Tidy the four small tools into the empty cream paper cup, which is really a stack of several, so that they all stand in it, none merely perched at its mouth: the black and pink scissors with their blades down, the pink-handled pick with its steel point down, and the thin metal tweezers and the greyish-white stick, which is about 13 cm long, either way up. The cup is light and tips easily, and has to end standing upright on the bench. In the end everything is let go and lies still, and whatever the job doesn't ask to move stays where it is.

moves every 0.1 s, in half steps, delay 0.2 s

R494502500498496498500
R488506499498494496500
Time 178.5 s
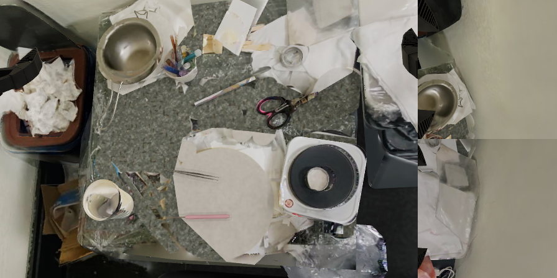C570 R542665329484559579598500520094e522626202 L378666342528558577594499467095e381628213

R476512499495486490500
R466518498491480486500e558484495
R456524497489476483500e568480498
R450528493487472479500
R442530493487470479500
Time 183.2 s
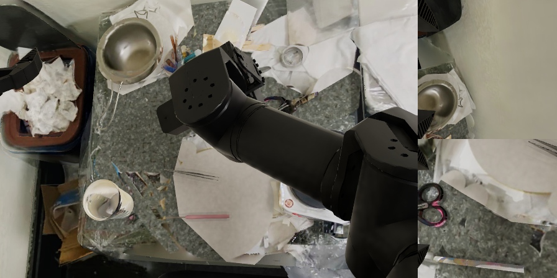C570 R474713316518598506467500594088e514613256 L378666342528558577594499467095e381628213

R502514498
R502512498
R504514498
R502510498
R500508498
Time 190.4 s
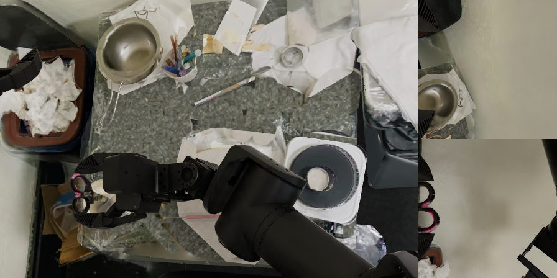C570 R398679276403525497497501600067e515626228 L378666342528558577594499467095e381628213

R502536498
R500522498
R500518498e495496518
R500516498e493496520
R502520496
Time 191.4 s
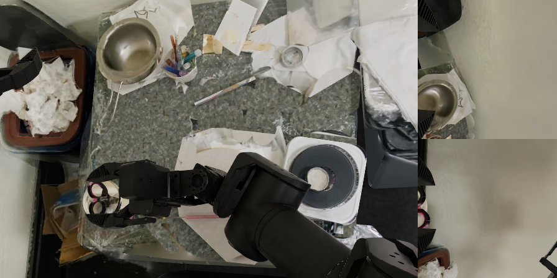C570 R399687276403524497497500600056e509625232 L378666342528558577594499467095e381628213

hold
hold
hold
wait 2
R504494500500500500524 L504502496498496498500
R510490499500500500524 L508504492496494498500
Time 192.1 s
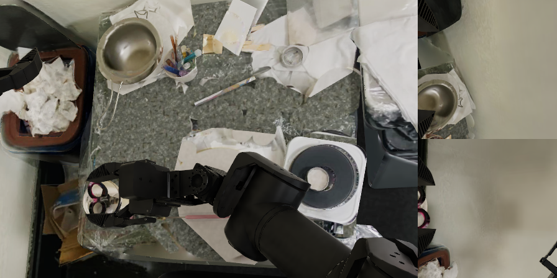C570 R399687276403524497497500600056e511625231 L378666342528558577594499467095e381628213

R522480501500502500519 L517508483492488494500e499498490
R532472504498504500507 L525512477488482493500e505500488
R549468511498508500500 L532516470484480493500
R561470515498512498500e577488482 L538514470481478489500
R547480511500510498500e557488489 L529508478487484491500
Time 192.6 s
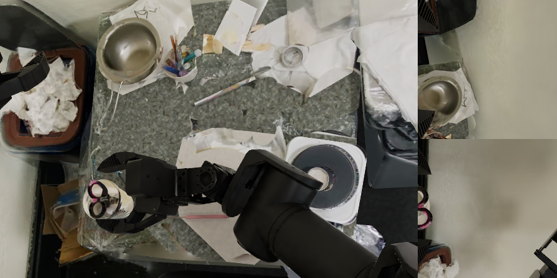C570 R406683277403525499500501600080e519625229 L381669337520564574598492481095e384628212

R545486509500508496500 L523504485492486494500e506500496
R555488517498514496500 L523510479488482495500e496500494
R571492522496518494500 L527514474486482493500
R567490520496518494500 L525512477488482493500
R567488522498518496500 L523514477488482493500
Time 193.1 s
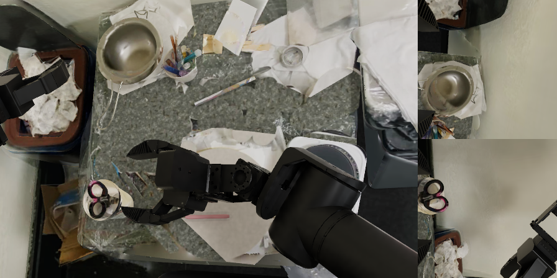C570 R421680282405529511512502599080e534622224 L388672331513572568599483499095e389629211

R567488522498518496500 L519514475488482493500
R543494514498512496500 L511510483492490494500
R543492512498512496500e525490475 L511514481490490497500
R557490517498516496500e530484468 L517516479488482495500e492500498
R571492524498518494500 L521518477486482493500
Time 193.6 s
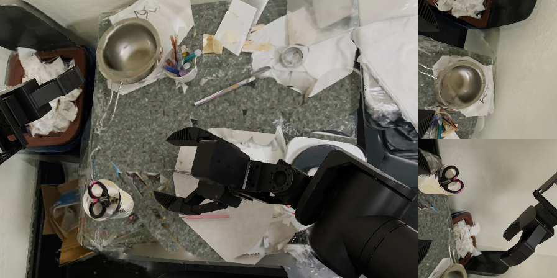C570 R435678286409533523525503597080e545617219 L393675326508577563597479514095e389629210

R543492516498512496500 L511516483490490497500
R543490514498512496500 L515512485492488494489
R557488517496516496500 L519514481490484493489e492498494
R571490524498518494500 L525522475486482493490
R543492514498510496500 L515516483490490497495
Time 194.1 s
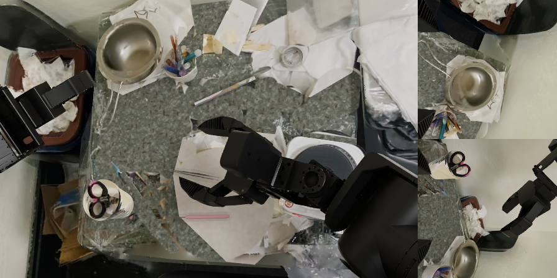C570 R451676292414538535539504592080e552612214 L398678322504583556592475530089e389629210

R543492512498510496500 L521514485492490494487e496500496
R555488519498516496500 L519516479488484493488e492498494
R569490522498518494500 L524522473486482493490
R543490512498512496500 L515514483492490496500
R543490514498512496500e515484483 L521514483492490494488e494500496
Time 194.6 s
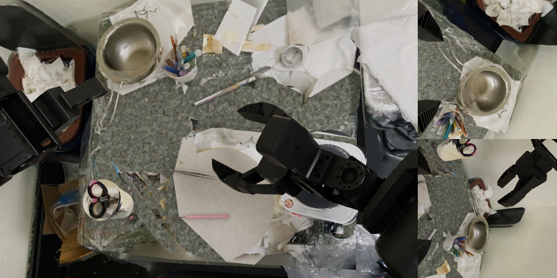C570 R465674297421542545551504586080e560606210 L401682317501588547585475546072e389629209

R555488517498514496500e519480481 L519516479488484493488e492500496
R571488524498518494500 L525522475486484493491
R545492513498512496500 L515514485492488494500
R543490514498512496500 L519514485492488494488e492500498
R557490517496516494500 L521518479488484495488e492500498
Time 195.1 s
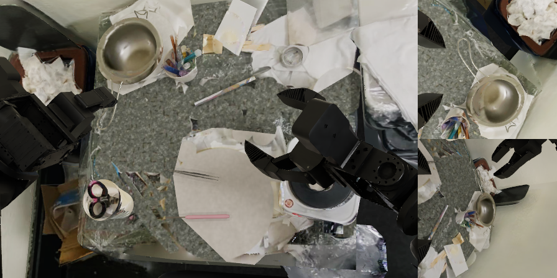C570 R478672301429546553561502579080e565600207 L406685313501592539578475558060e390629208

R569488522498518492500 L526522472486484493490
R541490512498510496500 L517514483490490495500
R541492512498510496500 L521518481488486493487e498500502
R557490519498514496500 L527524474483476491488e494500502
R547492515498512496500 L525520477488484495491
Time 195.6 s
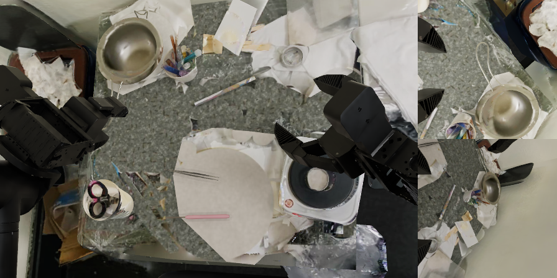C570 R491669306438551560570502571080e569595206 L410689308501596529567477571046e392629208

R529496508498508496500e504494492 L527520476488484493490
R522496505498506498500e501496490 L530528470481474489492e504502506
R514496505 L538534466477472487494e499502510
R504498502 L534534468479474489500
L521520481488486495500
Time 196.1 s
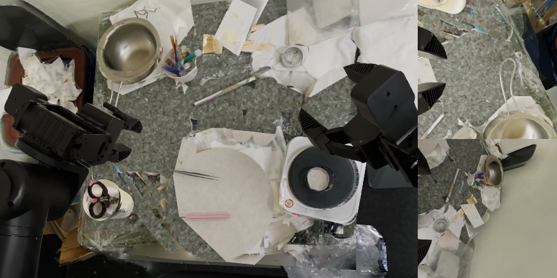C570 R500668309444553564576500565080e571592205 L417696301505599515548485587031e392629209

L519518483490486495500e493502510
L521520483488482493500e489502513
L519522479488486495500
L511512489492492496500
L512510491494492496500
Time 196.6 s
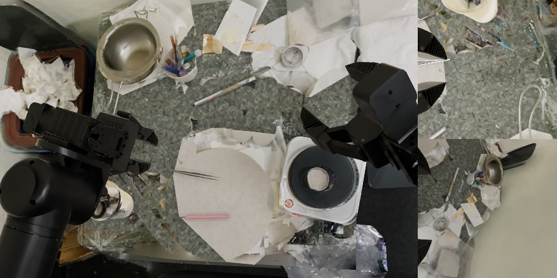C570 R500668309444553564576501565080e571592205 L422702295509599504533493594030e392629211

L510510491494490496500e477502513
L509512489494490496500e467502516
L506510494496494500500
L510508493496496498500
L510508493494494496500e483500515
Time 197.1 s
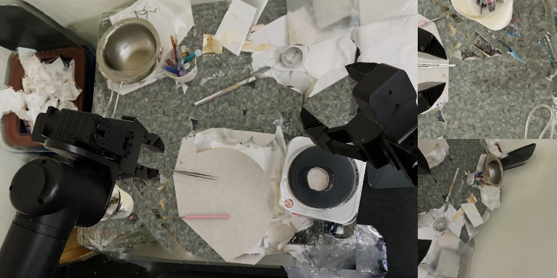C570 R500668309444553564576501565080e571591205 L425704293512599500526497597030e389629213

L508510494494492496500e477500517
L502506498
hold
hold
hold
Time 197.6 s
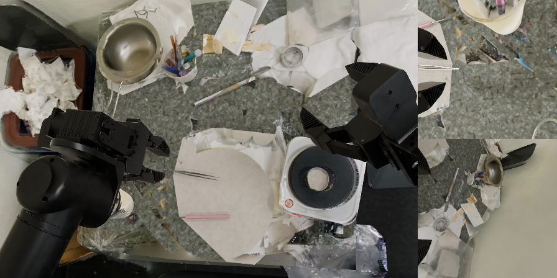C570 R500668309444553564576501565080e571591205 L426706292514599497522500598030e388629215

L500510500
L500520498
L500528494
L500528494e469498520
L500524496e461498524
L496518498
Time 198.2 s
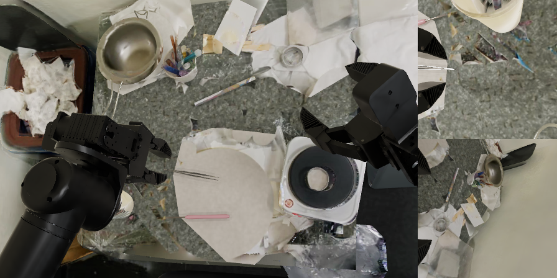C570 R500668309444553564576501565080e571591205 L427711291515599497521500598030e387629216

L502512498
L500512498
L502514500e473496524
L502510500e467494526
L496506502
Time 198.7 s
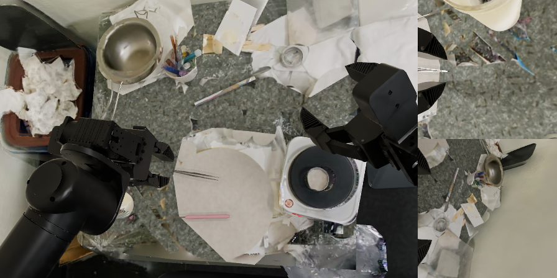C570 R500668309444553564576501565080e571591205 L426715290515599497521500598030e382629219

L502506500
L500506498
L502504500e481496517
L502502500500502500469e481496517
L498500502500502502469
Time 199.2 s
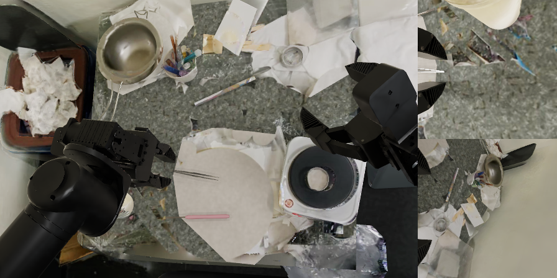C570 R500668309444553564576501565080e571591205 L426716290515599497521500598030e379628222

L502498500500500500478
L502500500500500500493
L500500500500500500493
L500500500500500500493
hold
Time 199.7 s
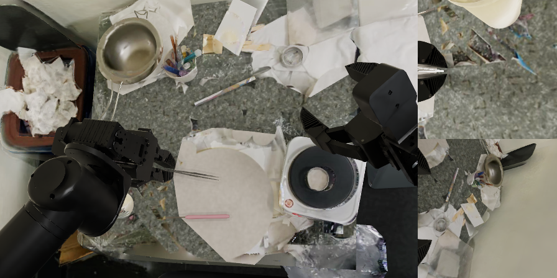C570 R500668309444553564576501565080e571591205 L426716291514599497522500598008e376628223

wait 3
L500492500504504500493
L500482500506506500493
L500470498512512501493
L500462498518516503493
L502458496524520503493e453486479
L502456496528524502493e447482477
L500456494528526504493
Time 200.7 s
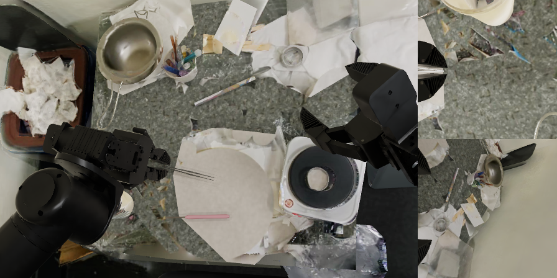C570 R500668309444553564576501565080e571591205 L425708292512599510532487594008e370626220

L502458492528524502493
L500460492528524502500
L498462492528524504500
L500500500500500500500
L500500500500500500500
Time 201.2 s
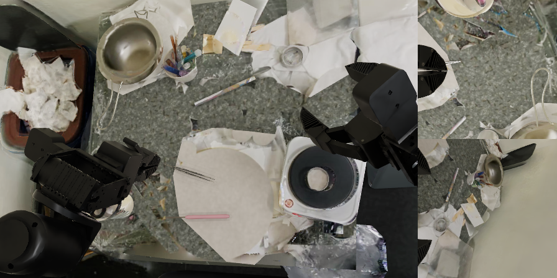C570 R500668309444553564576501565080e571591205 L424697292513593534552464577000e359622215

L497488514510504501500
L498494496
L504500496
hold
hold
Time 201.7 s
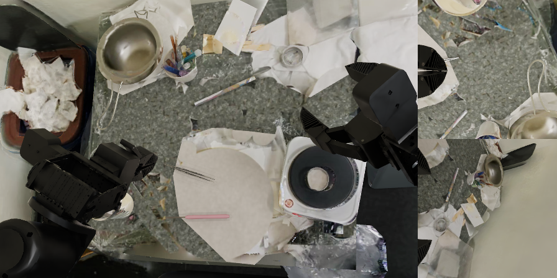C570 R500668309444553564576501565080e571591205 L424697293513593534552464577000e358621214

L502504498496498500530
L502506498494498498530
L500512502488494497525
L498516506482490499510
L501522510476488497500
L503524510472488496500
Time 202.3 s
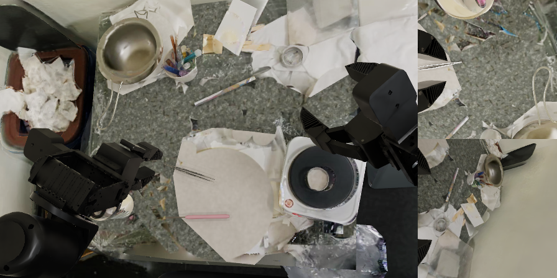C570 R500668309444553564576501565080e571591205 L425700291513596526549471582029e360622216

L497514512484492499500
L499512510488492499500
L502518502482490497500
L500514508482490497500
L498508508490494499500
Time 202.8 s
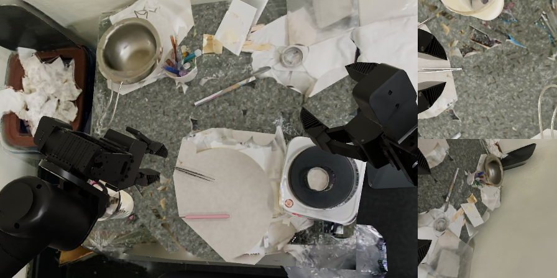C570 R500668309444553564576501565080e571591205 L426705292515599508541487590029e365624222

L498508506490496499500
L502512502486494499500
L500510508488494499500
L500508506490494499500e500496528
L496508506492496498500e493494526
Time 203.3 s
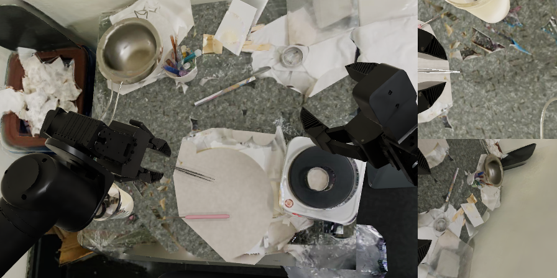C570 R500668309444553564576501565080e571591205 L426708292516599497536497593029e368625226

L496504504
hold
hold
hold
L498508502
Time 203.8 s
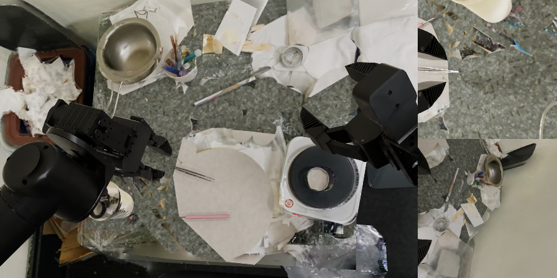C570 R500668309444553564576501565080e571591205 L426708293517598494535500594029e369625230

L498516502
L500522502
L502522502
L500518502
L500514502
L502508502e495496512
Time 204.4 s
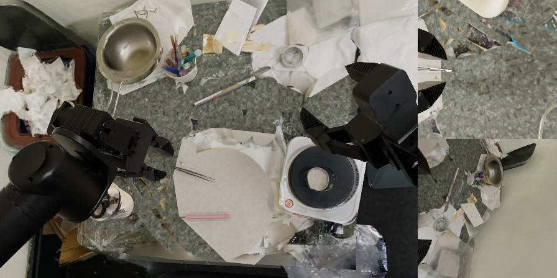C570 R500668309444553564576501565080e571591205 L425713293517598494535500594029e369625231

L502508500e493496514
L496510502
L498512500
L500510500
L502506500
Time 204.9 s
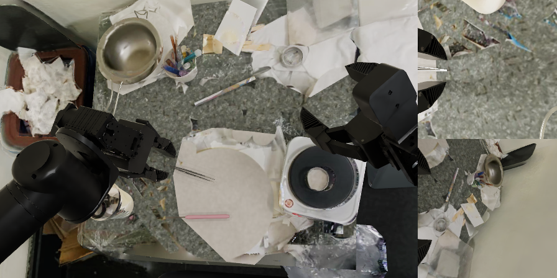C570 R500668309444553564576501565080e571591205 L425716294517598494535500594029e369625233

hold
L502502500500500500470
L502500502500500500470
L502500502500500500479
L502500500500500500493
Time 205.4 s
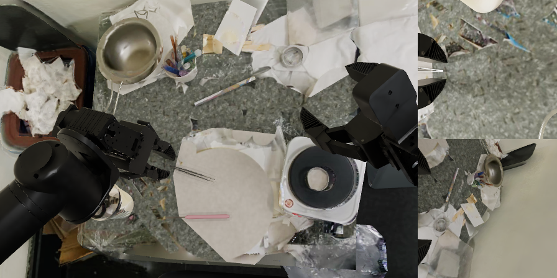C570 R500668309444553564576501565080e571591205 L425717293517598494535500594007e369625233

L502500500500500500493
L500500500500500500493
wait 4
L500492500504502500493
L500482500506504500493
L500468500512510501493
L498460500518516501493
L500456496524520501493
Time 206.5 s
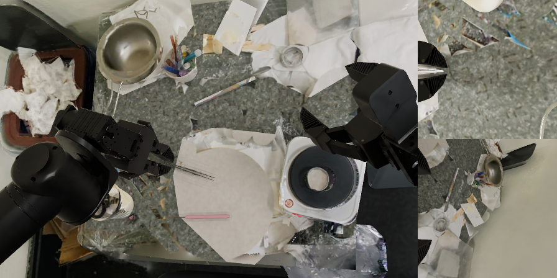C570 R500668309444553564576501565080e571591205 L425713294516599498538495592008e366624231

L500454496528524500493
L502454492530526500493
L500456494530524500493
L500458492528524500493
L498456494528526500493
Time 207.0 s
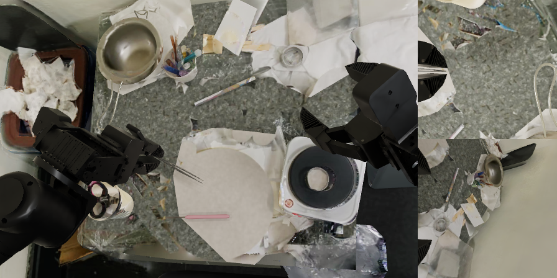C570 R500668309444553564576501565080e571591205 L424701295517596521556473579008e355619225

L498456492528526500493
L496458492528524500493
L495460490528524500493
L493460490528524500493
L491460488526524501493
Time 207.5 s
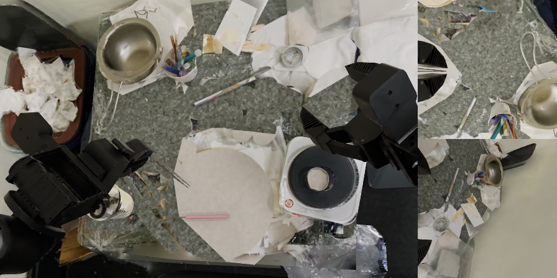C570 R500668309444553564576501565080e571591205 L423690295523588542571455554008e343611221

L489460491526524503493
L487460491528524502493
L487462489528526500493
L483464487528524500493
L481464489528524502493e469454488
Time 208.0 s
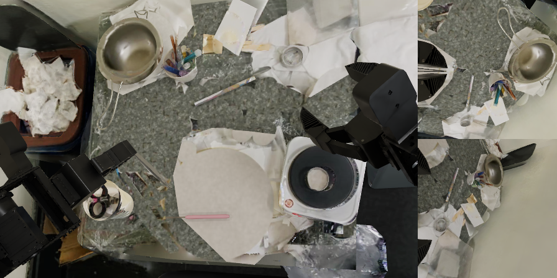C570 R500668309444553564576501565080e571591205 L421679294534574558580445523008e333600219

L481466485526524503493
L475466489528522502493
L473468489528522500493
L469474486528524502493
L465478484528524502493
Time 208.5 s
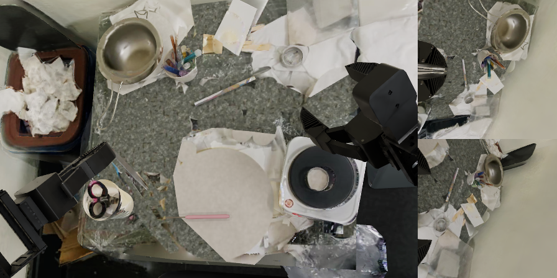C570 R500668309444553564576501565080e571591205 L416669291547557567582444490008e325588218

L465480484526522503493
L463484484526522503493
L463484484528524502493
L459490484528522504493
L457492484528522504493
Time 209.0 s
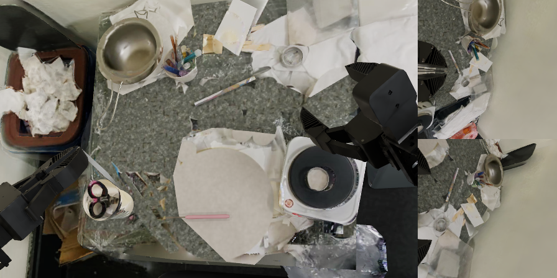C570 R500668309444553564576501565080e571591205 L408662288562539568577452457008e321580219

L457496484528522502493
L455500485528522502493
L471502492516512503493
L474502495514510503493
L478496493520514501493
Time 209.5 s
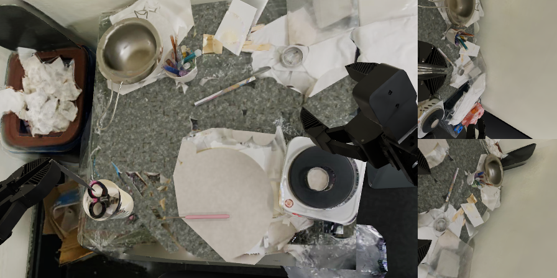C570 R500668309444553564576501565080e571591205 L399660284573525563568466435008e322580218

L472502496518514501493
L484500501510508501493
L484498505510504501493
L488496499512506499493
L484500499512508501493
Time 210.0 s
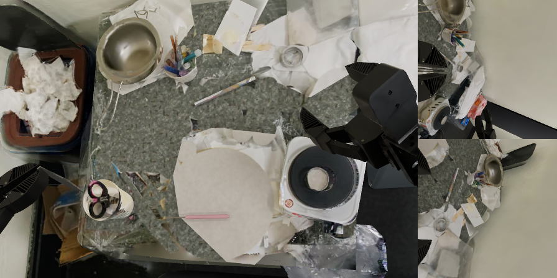C570 R500668309444553564576501565080e571591205 L394660282580518558560475424008e323583217

L486500499510508501493
L490498503506504500493
L492498502506502500493
L490498501508504500493
L492498500506504500493
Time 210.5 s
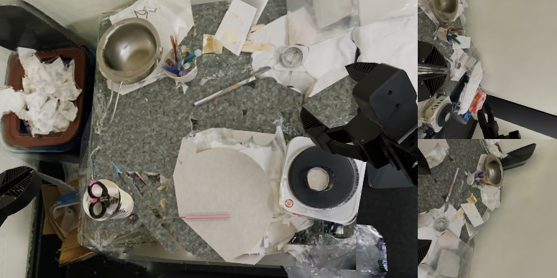C570 R500668309444553564576501565080e571591205 L392660281583514554556481419008e324586216

L496498504
L500498504
L500498504
L500498502
L500498502
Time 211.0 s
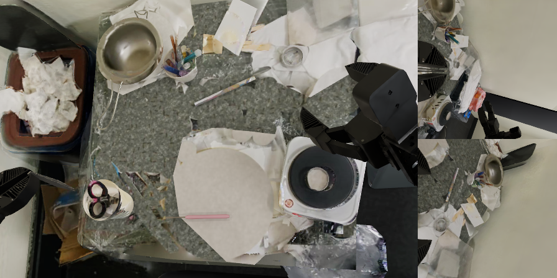C570 R500668309444553564576501565080e571591205 L391660281584513553555482418008e325588215

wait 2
L500504500
L502510500
L504526498
L504538496
L506550494
L506556494
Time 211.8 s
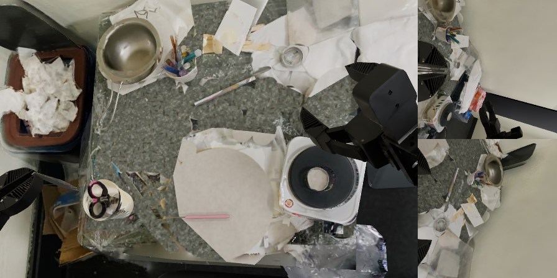C570 R500668309444553564576501565080e571591205 L392664281584512553554483418008e328593214

L508560492
L506558494
L504536496
L502530498
L504534496
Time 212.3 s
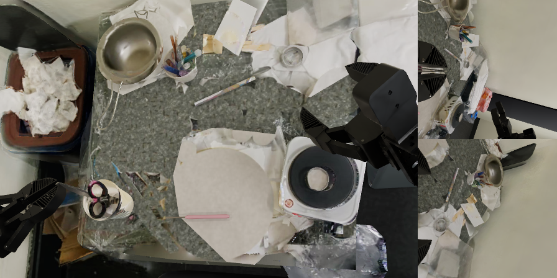C570 R500668309444553564576501565080e571591205 L393677279584512553554483418008e337605212

L506536496
L502522500
L500516500
L500516498
L502518498
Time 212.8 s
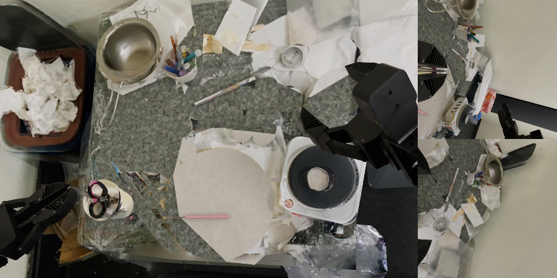C570 R500668309444553564576501565080e571591205 L394683278584512553554483418008e344611212

L500516500
L500514502
L500514502
L502514500
L500510500
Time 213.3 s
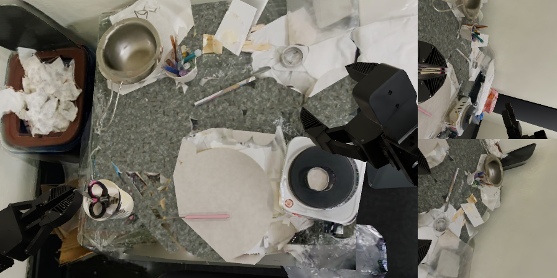C570 R500668309444553564576501565080e571591205 L395688277584512553554483418008e348614212

L498504502500498500514
L498500502500498500513
L500500500500500500511
hold
hold
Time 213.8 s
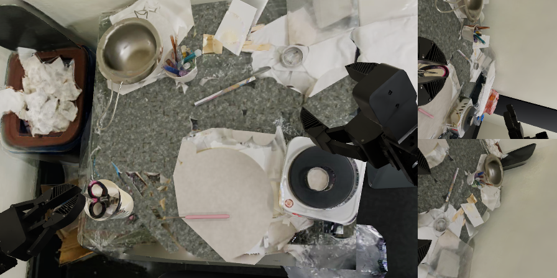C570 R500668309444553564576501565080e571591205 L395689277584512553555483418019e350616213

hold
hold
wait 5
L498492500
L498486498
L502476494498502504500
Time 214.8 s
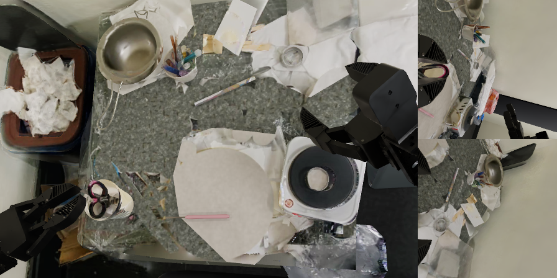C570 R500668309444553564576501565080e571591205 L395688278584512554555483418019e347614213

L509470489496504506500
L521466487497508514500
L535468486495510520500
L547472485493514526500
L557480485492516531500
